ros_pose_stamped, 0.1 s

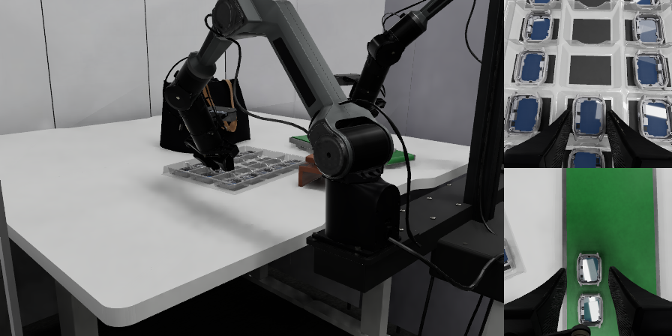R 342 -180 85, 41 -10 -91, -23 -97 0, 46. L 454 155 16, 8 -51 -86, -99 -13 -1, 39. Camera -343 810 302, 70 -66 -27, -68 -73 0
right_pose: {position: {x: 0.3416, y: -0.1802, z: 0.0850}, orientation: {x: 0.969, y: -0.114, z: 0.216, w: 0.025}}
right_gripper: {position: 0.0463}
left_pose: {position: {x: 0.4540, y: 0.1547, z: 0.0162}, orientation: {x: 0.724, y: -0.636, z: 0.203, w: 0.171}}
left_gripper: {position: 0.0386}

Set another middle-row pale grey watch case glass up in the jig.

right_pose: {position: {x: 0.3525, y: -0.1604, z: 0.0901}, orientation: {x: 0.968, y: -0.175, z: 0.180, w: -0.020}}
right_gripper: {position: 0.0496}
left_pose: {position: {x: 0.4542, y: 0.1546, z: 0.0215}, orientation: {x: 0.724, y: -0.638, z: 0.199, w: 0.170}}
left_gripper: {position: 0.0307}
